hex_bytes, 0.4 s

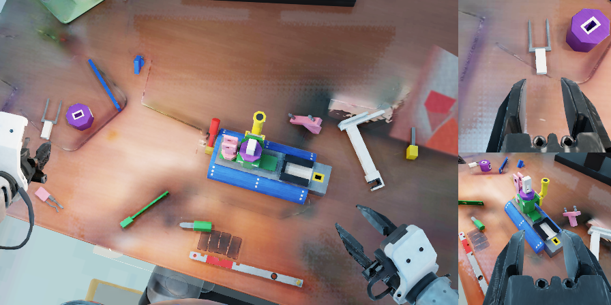R 168 777 85, -59 36 72, 77 -1 64, 36. L -321 923 229, 13 71 69, 98 -1 -18, 33. Camera 961, 0 97 23, 100 0 0

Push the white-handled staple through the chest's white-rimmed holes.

8008008007EE7FF7F78F280480F88680B7E97E4997
